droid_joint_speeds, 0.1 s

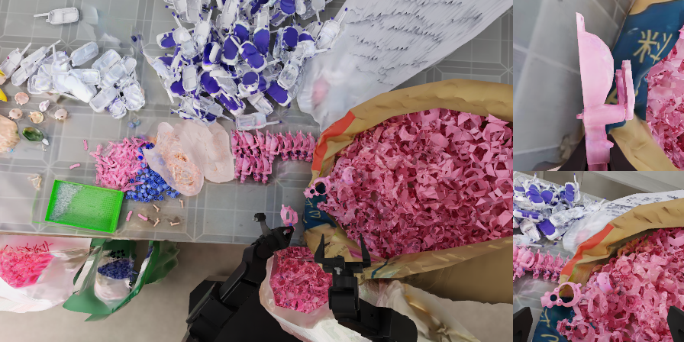R joints -32 38 28 -135 -10 -27 80, 429 -228 339, 96 -1 -28, 8 -96 28, 99. L joints 21 7 -34 96 63 56 -43, 443 -104 77, 47 -65 -60, 24 -56 79, 12. Camera 449 9 1509, 13 1 -99, 5 -100 0

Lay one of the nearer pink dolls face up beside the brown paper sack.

[0.00, 0.00, 0.00, 0.00, 0.00, 0.00, 0.00, 0.01, -0.17, 0.02, 0.21, -0.04, 0.18, -0.20, 0.01, 0.93]
